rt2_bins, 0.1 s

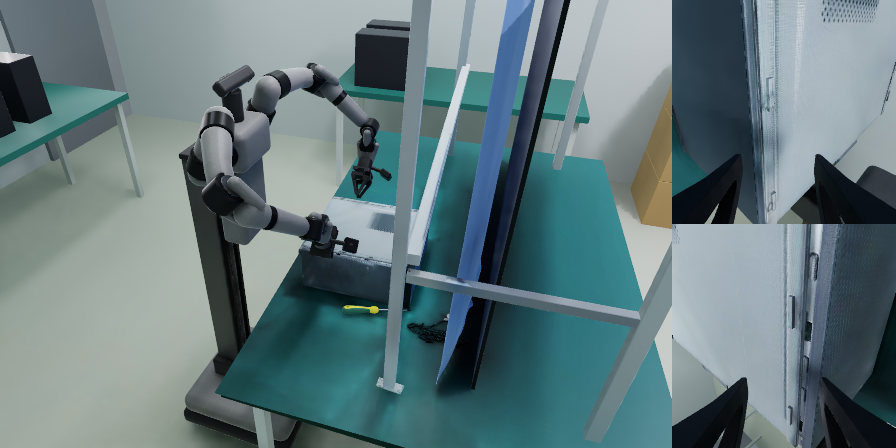R 297 -21 193, -5 67 -74, 4 -74 -68, 45. L 277 332 188, 4 -73 -68, 4 -68 73, 44. Camera 774 -1207 1153, -29 77 -56, 93 36 0

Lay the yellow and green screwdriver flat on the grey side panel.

0 129 124 130 128 128 128 127 128 132 134 127 127 128 127
